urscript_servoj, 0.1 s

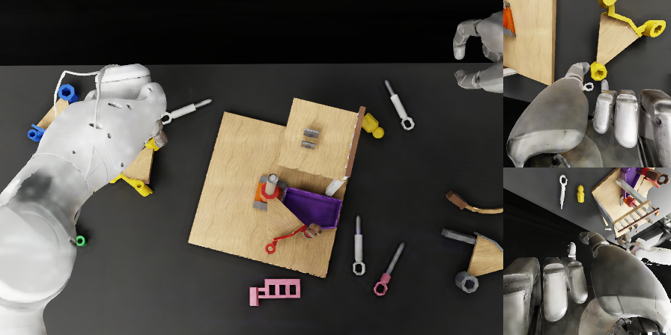R joints 101 -51 -16 70 -81 13 7, 583 -268 250, 1 26 -97, -100 6 0, 19, tips -47 -80 194, -43 -106 194, -26 -77 96, -8 -80 90, 10 -86 79. L joints 94 -17 -49 44 -28 21 -33, 520 226 36, -45 -11 -89, 65 65 -41, 43, tips -50 71 195, -49 122 196, -25 79 99, -6 81 93, 14 87 84. Camera 260 33 1030, 20 0 -98, 2 -100 0
servoj([1.7630, -0.8980, -0.2766, 1.2252, -1.4172, 0.2257, 0.1245]) # right
rq_move(205) # right
set_thumb([-0.047, -0.080, 0.194]) # right
set_index([-0.043, -0.106, 0.194]) # right
set_middle([-0.026, -0.077, 0.096]) # right
set_ring([-0.008, -0.080, 0.090]) # right
set_little([0.010, -0.086, 0.079]) # right
servoj([1.6468, -0.2966, -0.8589, 0.7617, -0.4898, 0.3601, -0.5728]) # left
rq_move(143) # left
set_thumb([-0.050, 0.071, 0.195]) # left
set_index([-0.049, 0.122, 0.196]) # left
set_middle([-0.025, 0.079, 0.099]) # left
set_ring([-0.006, 0.081, 0.093]) # left
set_little([0.014, 0.087, 0.084]) # left

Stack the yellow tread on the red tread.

rq_move(202) # right
set_thumb([-0.046, -0.081, 0.194]) # right
servoj([1.6697, -0.2683, -0.9643, 0.7677, -0.4045, 0.3335, -0.5351]) # left
rq_move(146) # left
